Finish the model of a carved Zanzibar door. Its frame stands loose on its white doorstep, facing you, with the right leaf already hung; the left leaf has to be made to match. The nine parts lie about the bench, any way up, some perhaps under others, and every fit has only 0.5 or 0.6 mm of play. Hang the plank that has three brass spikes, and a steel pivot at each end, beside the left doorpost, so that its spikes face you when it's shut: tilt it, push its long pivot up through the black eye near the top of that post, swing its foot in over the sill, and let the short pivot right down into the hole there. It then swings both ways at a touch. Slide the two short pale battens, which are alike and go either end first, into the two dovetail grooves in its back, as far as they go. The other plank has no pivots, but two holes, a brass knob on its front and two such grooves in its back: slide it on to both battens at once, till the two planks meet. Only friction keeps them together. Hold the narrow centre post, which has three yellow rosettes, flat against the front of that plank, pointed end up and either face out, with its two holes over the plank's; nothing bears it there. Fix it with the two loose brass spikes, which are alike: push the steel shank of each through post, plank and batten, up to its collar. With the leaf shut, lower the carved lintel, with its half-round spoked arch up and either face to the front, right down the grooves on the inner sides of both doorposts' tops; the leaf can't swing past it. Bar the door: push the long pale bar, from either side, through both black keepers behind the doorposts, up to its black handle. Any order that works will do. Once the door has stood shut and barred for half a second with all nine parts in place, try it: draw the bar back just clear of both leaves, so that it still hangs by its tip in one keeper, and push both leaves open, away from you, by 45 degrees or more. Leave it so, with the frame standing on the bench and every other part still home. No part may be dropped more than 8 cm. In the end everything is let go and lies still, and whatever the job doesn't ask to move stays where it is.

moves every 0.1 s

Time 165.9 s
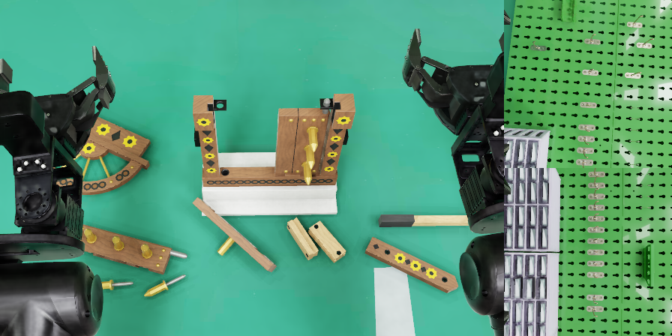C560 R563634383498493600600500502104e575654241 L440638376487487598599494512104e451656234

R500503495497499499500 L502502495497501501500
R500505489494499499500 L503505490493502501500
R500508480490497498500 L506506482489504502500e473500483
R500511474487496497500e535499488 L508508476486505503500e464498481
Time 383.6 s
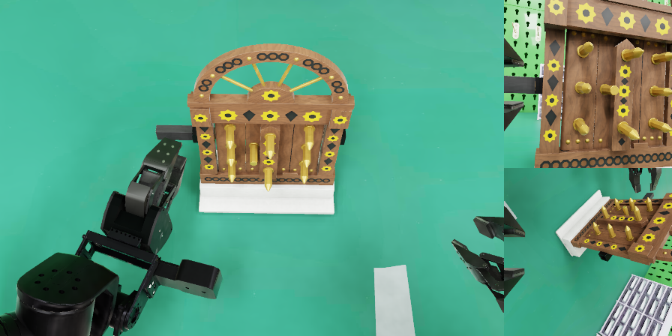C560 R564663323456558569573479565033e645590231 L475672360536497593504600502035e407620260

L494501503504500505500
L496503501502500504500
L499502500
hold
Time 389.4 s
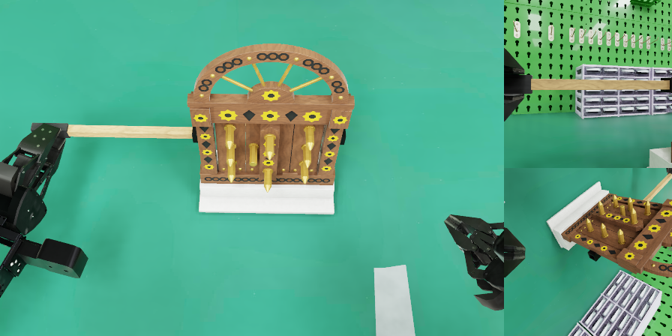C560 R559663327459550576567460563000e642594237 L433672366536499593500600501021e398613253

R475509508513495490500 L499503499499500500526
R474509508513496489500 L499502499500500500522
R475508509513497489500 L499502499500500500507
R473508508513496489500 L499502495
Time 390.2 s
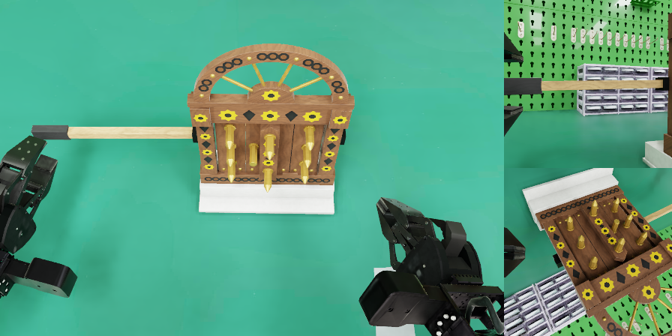C560 R541667337466527590541418540000e628608257 L430673359536500593502600499045e394610248

R473507509513499487500 L497499472493501494500
R474508508512499487500e469524521 L503497475489501491500
R473507508512499487500e467524518 L507495480487501489500
R474508509512501487500 L511492483487501488500
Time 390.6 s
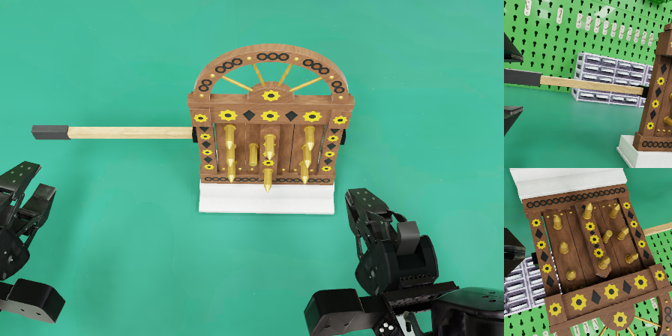C560 R532669341471515594523405523000e616616266 L431673349537511592515597482045e389605241

R473507509513501487500 L511490485487500487500
R474508509512501487500 L511490484487499487500
R475509509511501487500 L511491484486499487500
R479506510508501490500 L512491484486499488500
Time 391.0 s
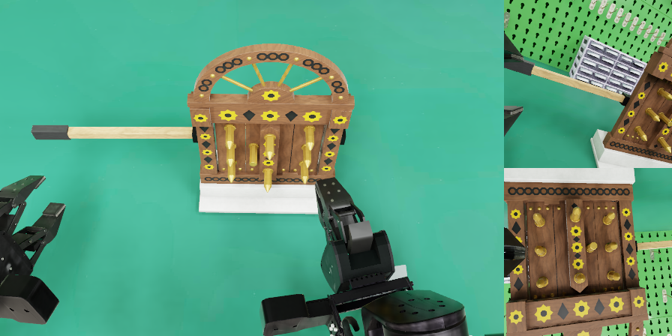C560 R523671346475504597506400505000e601623272 L435671342539523589533587463045e386599235

R483505510506501492500 L512490485486498488500
R489502510504501495500 L512490485486498488500
R493502507 L511490485487497488500
R497501503 L510490485486496489500
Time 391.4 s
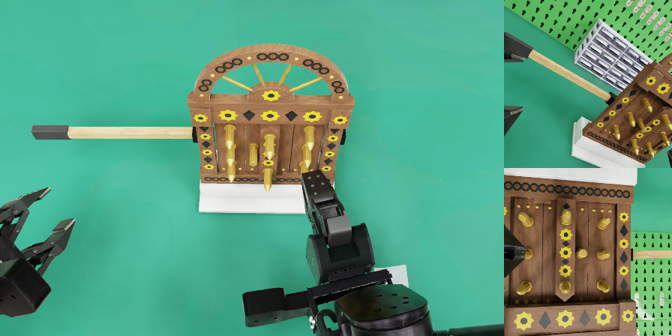C560 R520672349476501597500400501000e594625274 L440669335540535584550569447045e384594230

R498500501 L512491485486497489500
R497500500 L512490485486496489500
R497500500 L511491485486495489500
R497500500 L511490486487495490500
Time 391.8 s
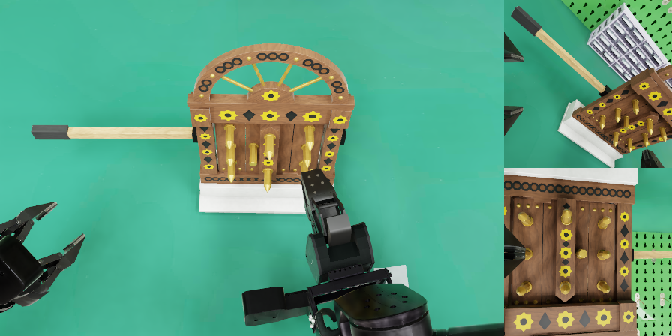C560 R520672349476501597500400501000e594625274 L444667329541547578563547438045e383590226

R498500500 L510491488489496492500
L508492491492497494500
L506493494494497495500
L505495495494497496500
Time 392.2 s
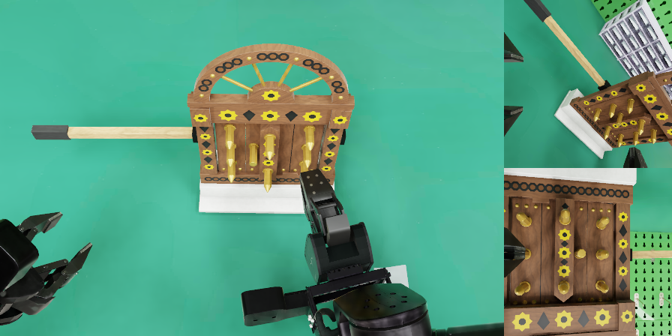C560 R519672349476501597500400501000e594625274 L447665324542553574570532437045e382588223

L505495495495498496500
L504494495495498496500
L502496497497498498500
L503496498497499498500
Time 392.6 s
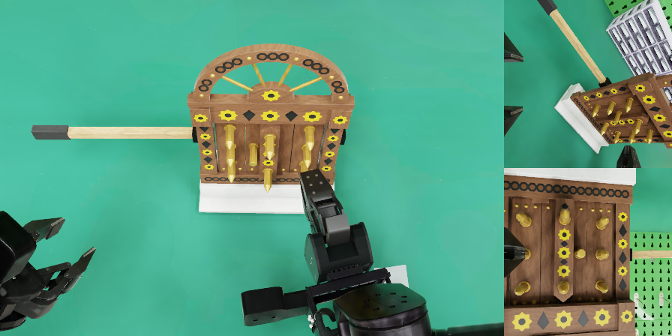C560 R519672349476501597500400501000e594625274 L449664322543556571573524437045e382587222

L504497496496498497500
L502496498498498498500
L501497500
L499497501
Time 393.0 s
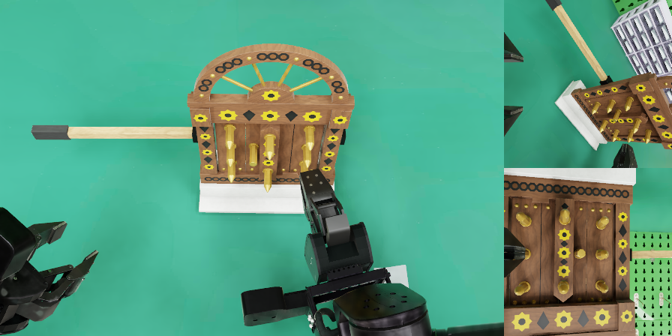C560 R519672349476501597500400501000e594625274 L449664321543557570575521437045e382586222

L500498501
L500498502
hold
hold
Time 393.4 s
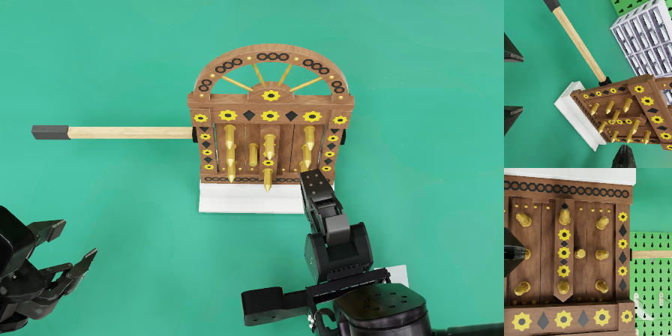C560 R519672349476501597500400501000e594625274 L449663322543557570575521438045e382586222

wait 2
R499500500
R499500501
R499500502
R500499502
R499499503
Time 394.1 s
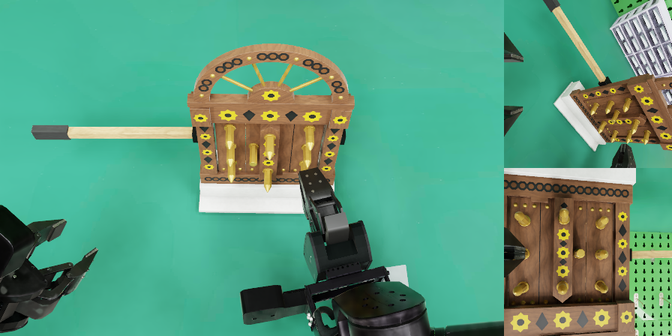C560 R519672350476501597500400501000e594625274 L449663322543557570575521438045e382586222

R498499503
R498499503
R498500503
R497500504
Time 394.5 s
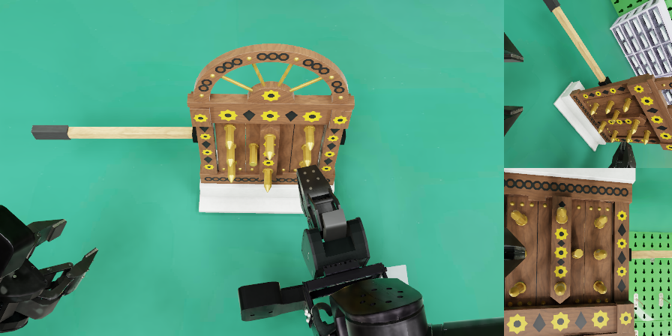C560 R518672351476501597500400501000e593624275 L449663322543557570575521438045e382586222

R496499504
R495499504
R495499504
R494499504
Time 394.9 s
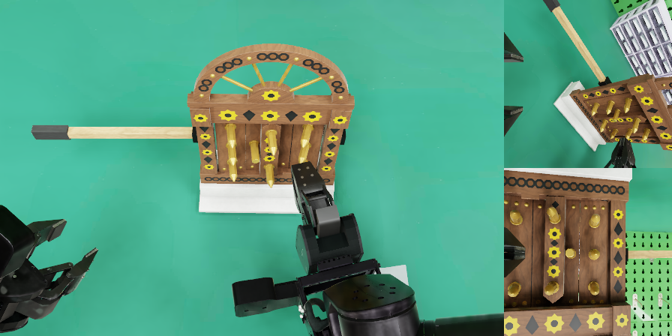C560 R516672352476501597500400501000e591625275 L449663322543557570575521438045e382586222

R494499505
R494500505
R495500505
R496500506
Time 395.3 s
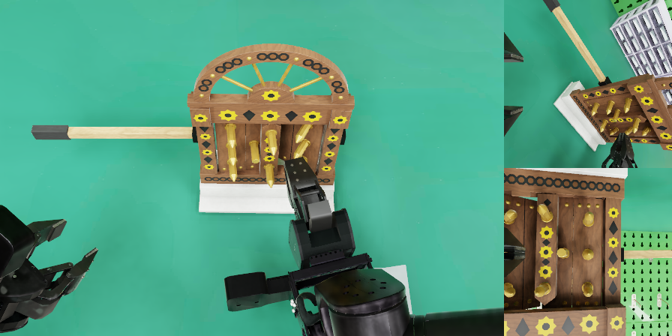C560 R514672354475501597500400501000e588625276 L449663322543557570575521438045e382586222

R497499506
R497499507
R497500507
R498500507
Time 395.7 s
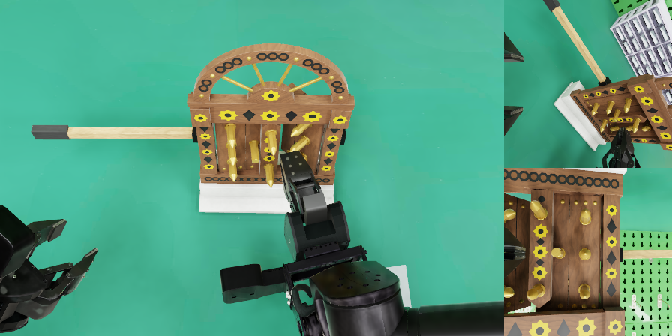C560 R513672357475501597500400501000e587624277 L449663322543557570575521438045e382586222

R499499507
R499499507
R499499506
R499499505
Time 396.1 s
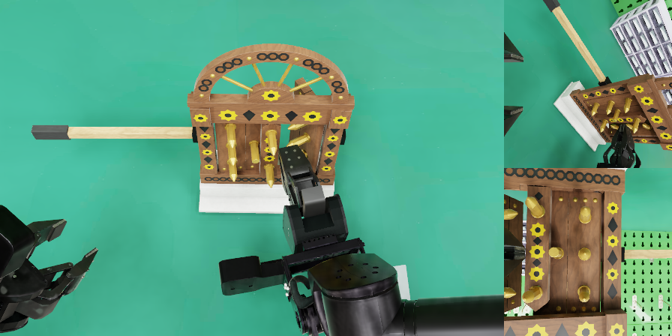C560 R513672359476501597500400501000e586624277 L449663322543557570575521438045e382586222

R499499504
R500499502e500504497
Re501504497
R502503499
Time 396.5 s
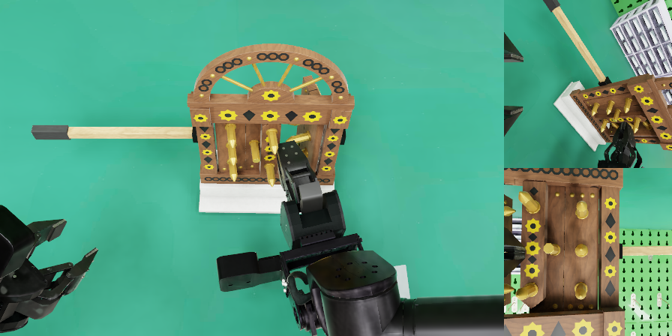C560 R512671360475500597500400500000e585624277 L449663322543557570575521438045e382586222

R503503499
R503502500
hold
hold
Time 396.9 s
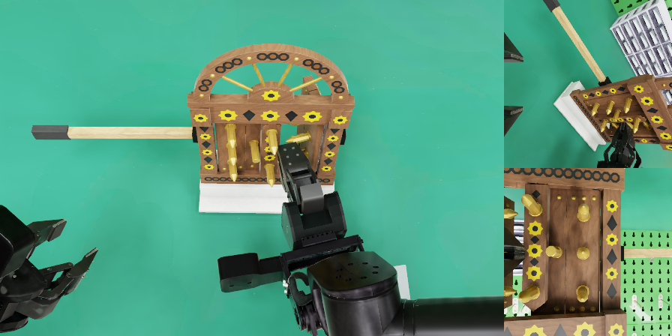C560 R512672360475501597500400501000e586625277 L449663322543557570575521438045e382586222

hold
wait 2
R501500496 L506500502503501502460
R502500493 L511500504506501504460
R502500485 L522501505509503505467
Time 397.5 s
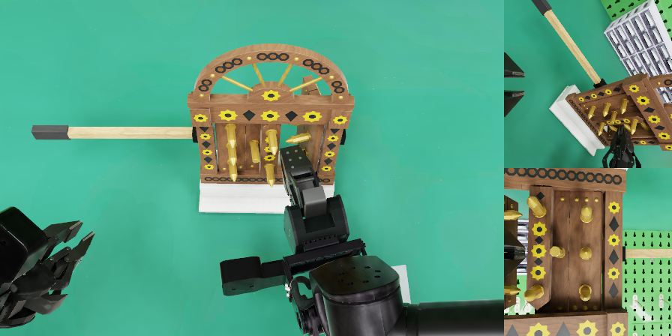C560 R513672358476500597500400500000e587625276 L452663324540554574574529439007e382588225

R503500479 L529502506512503507487
R505501475499499502500 L535502507513503508500
R507501474497499503500 L538502507514503509500
R511501478494499506500 L538502508514503510500
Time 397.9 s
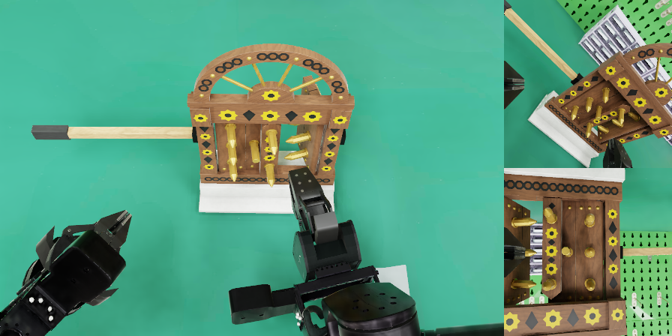C560 R516672349475502597503400503000e593626273 L464662329535542583567551446000e385596235

R511499482492498509500 L538503507514503510500
R514498487490498511500 L538501508514502510500
R515497490488498513500 L537502508514501510500
R517496492487498514500 L536502509514501511500
